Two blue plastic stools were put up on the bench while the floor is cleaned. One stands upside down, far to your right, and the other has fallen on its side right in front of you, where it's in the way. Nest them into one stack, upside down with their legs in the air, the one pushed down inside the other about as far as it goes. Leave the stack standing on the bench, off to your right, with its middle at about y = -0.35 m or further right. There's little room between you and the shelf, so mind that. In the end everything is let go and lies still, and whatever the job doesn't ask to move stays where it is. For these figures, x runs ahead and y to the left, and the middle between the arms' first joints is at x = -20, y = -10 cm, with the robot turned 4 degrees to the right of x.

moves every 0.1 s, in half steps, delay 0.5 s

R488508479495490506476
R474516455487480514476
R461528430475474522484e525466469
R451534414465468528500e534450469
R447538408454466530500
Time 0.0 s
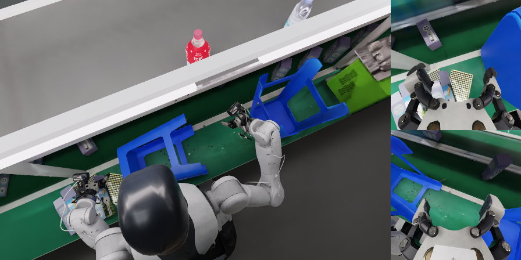C575 R546751338441557557570500572121e593753234 L365779260488558581599501513120e420767152

R444536411447468531500
R442532419441472533500e534438517
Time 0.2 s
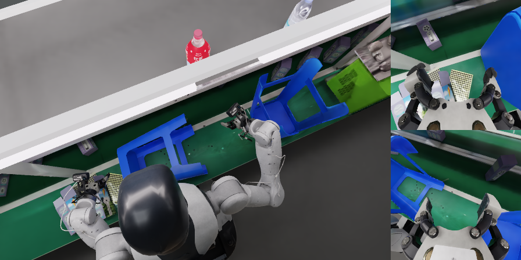C575 R543752333434556550564506577099e593752232 L365779260488558581599501513120e420767152

R446530425437476533500e536430527
R451532430434482530500
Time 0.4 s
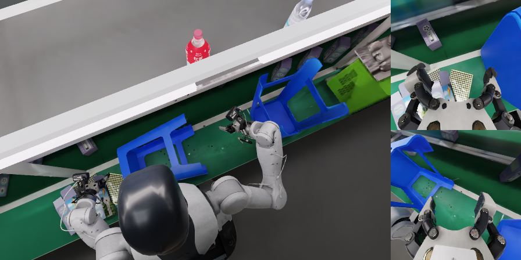C575 R537755324422552535552522582097e596749230 L365779260488558581599501513120e420767152

R451528434433486531500
R454526436433492531500
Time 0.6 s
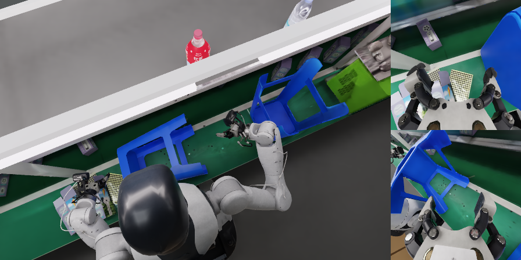C575 R530758315413547516538543582097e599744230 L365779260488558581599501513120e420767152

R456526436433496531500e510470526
R461524434433502531500e508474517
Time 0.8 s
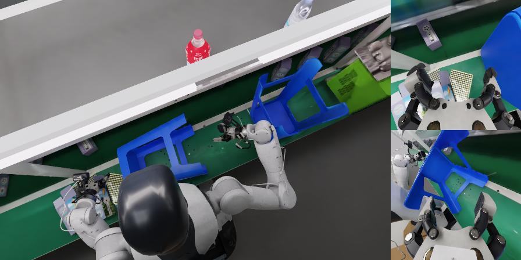C575 R524760307407537498524564573097e602738232 L365779260488558581599501513120e420767152

R468528431430504530500
R472526430430508530500
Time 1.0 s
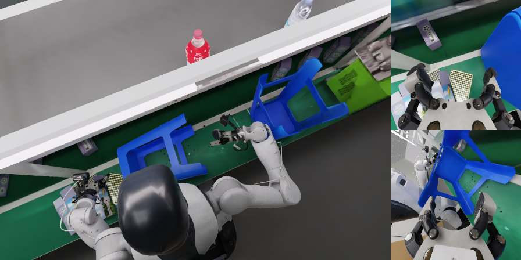C575 R520761302404527489515578561097e603735235 L365779260488558581599501513120e420767152

R474524431432508529500
R478520431431510526500
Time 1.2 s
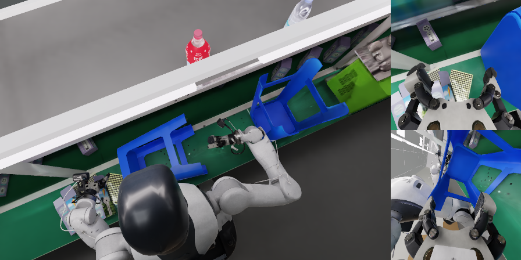C575 R514763294402506482499593536097e604732238 L365779260488558581599501513120e420767152

R480518432428510523500
R484518434426508517500
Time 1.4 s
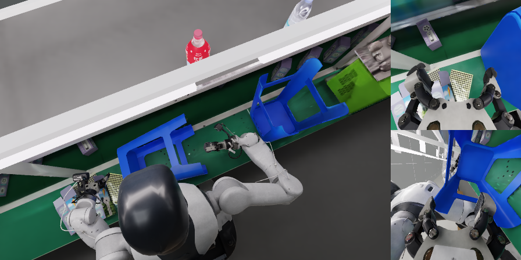C575 R510765287402491483489599512097e604731238 L365779260488558581599501513120e420767152

R486518434426506513500
R487520437425504506500
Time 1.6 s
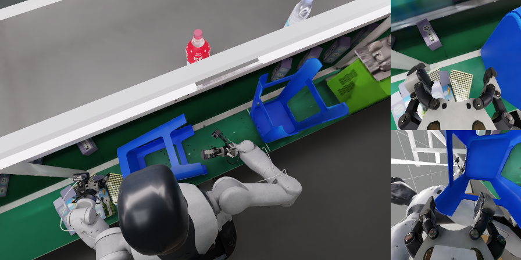C575 R508767280403477491479597488097e604733236 L365779260488558581599501513120e420767152

R486520439425502501500
R482524443425498495500
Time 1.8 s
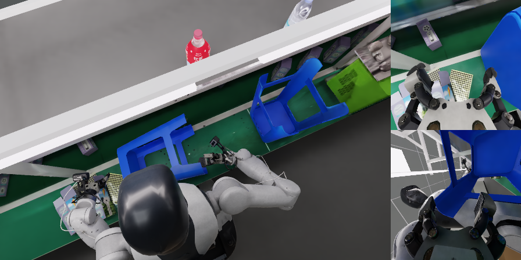C575 R506768275405470498472591471097e603734233 L365779260488558581599501513120e420767152

R478530446425494491500
R477532453435490488500
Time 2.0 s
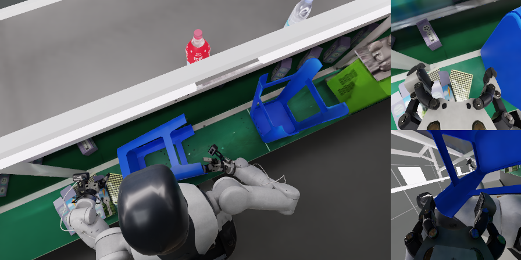C575 R504770267407465512465575444097e603733227 L365779260488558581599501513120e420767152

R479534458446490489500
R483526470462492492500
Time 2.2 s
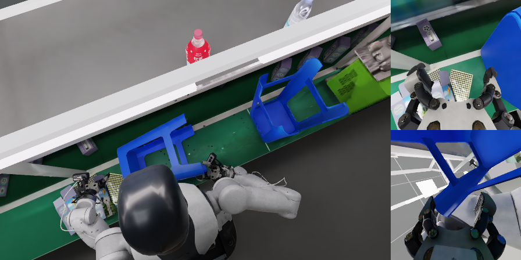C575 R503772263407468520464562430097e604731225 L365779260488558581599501513120e420767152

R486520478472492494500
R492510490486496496500
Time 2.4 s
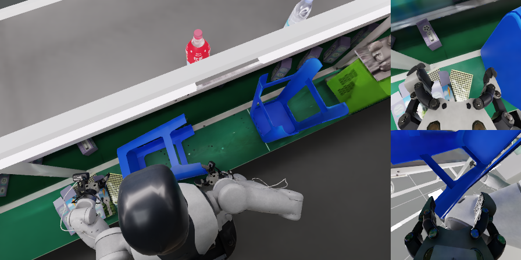C575 R500775256406480527467536413097e605727225 L365779260488558581599501513120e420767152

R497502497
hold
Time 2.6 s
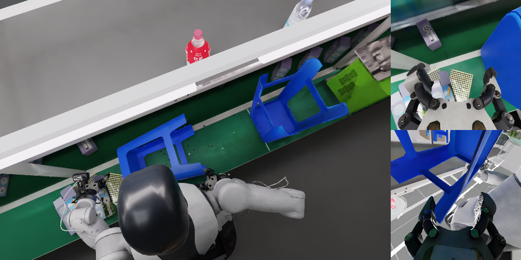C575 R498779252404489527471519406097e606724226 L365779260488558581599501513120e420767152

hold
hold
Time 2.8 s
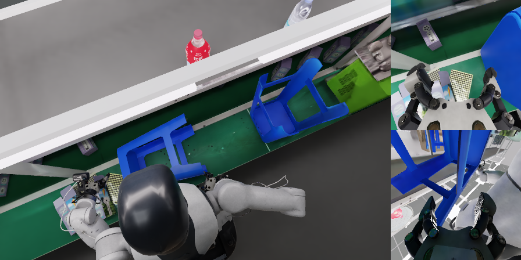C575 R497781250403494525474509404097e606724227 L365779260488558581599501513120e420767152

R482500505499504497500
R466498513501510498500
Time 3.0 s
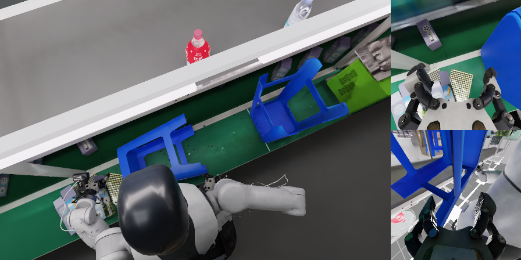C575 R496781250403495525475508404097e606724228 L365779260488558581599501513120e420767152

R445492526502518501500
R431492537501524498500
R436488546503524499500
R447488549502524501500
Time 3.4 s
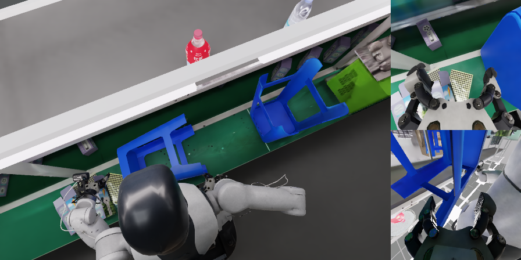C575 R496781250403496525474508404097e606724227 L365779260488558581599501513120e420767152

R482492551502524501500
R510490551502524501500
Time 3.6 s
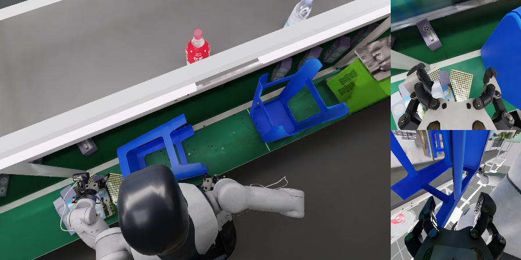C575 R490782252405498531469509405097e604728223 L365779260488558581599501513120e420767152

R533496554501526498500
R544498559503528499500
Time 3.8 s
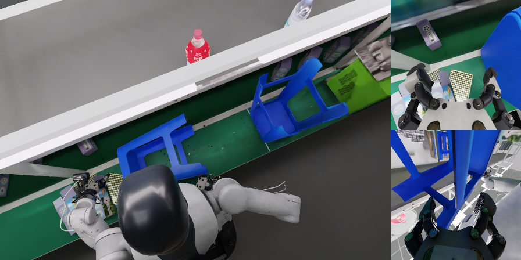C575 R485781255407499537463509408097e602732219 L365779260488558581599501513120e420767152

R553500559504528502500
R556500560504528502500
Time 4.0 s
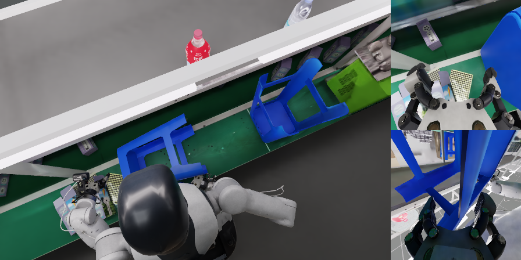C575 R480780261412498547453510412097e599737214 L365779260488558581599501513120e420767152

R559502559502528501500
R559502559502528501500e486500467
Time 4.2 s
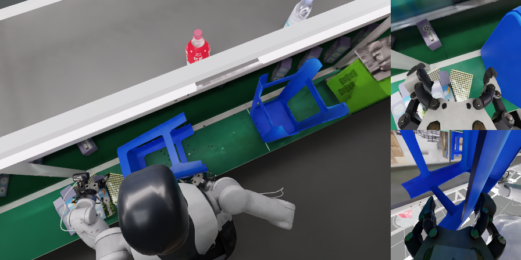C575 R483780267416499555445511417097e598737212 L365779260488558581599501513120e420767152

R559502559502526501500e483504468
R561500560504526502500
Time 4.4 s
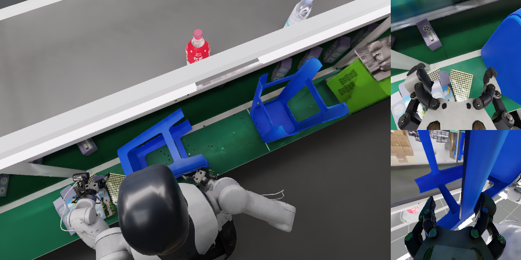C575 R488779273422497563437511423097e598736210 L365779260488558581599501513120e420767152

R561502560504526502500
R561502560502524501500
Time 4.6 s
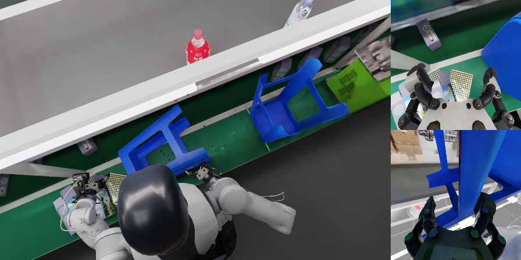C575 R494779279429496570430511430097e597736207 L365779260488558581599501513120e420767152

R560500562502522501500
R558500561503520503500
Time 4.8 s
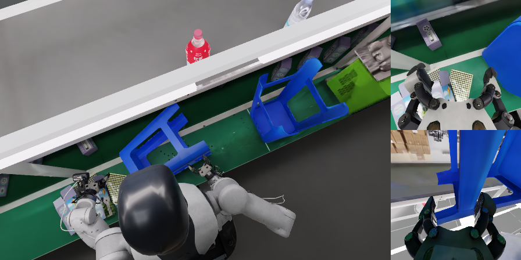C575 R500779285436496577424511436097e595736205 L365779260488558581599501513120e420767152

R558500561503520503500
R558498561502518501500
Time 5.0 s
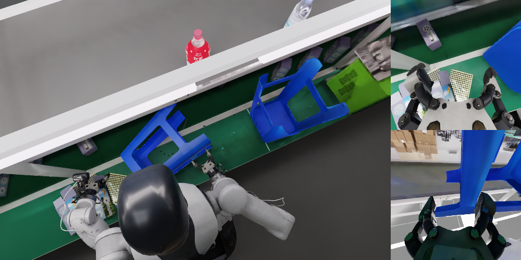C575 R506780291443495582418511444097e594737203 L365779260488558581599501513120e420767152

R551498553502514501500
R542500543501510503500
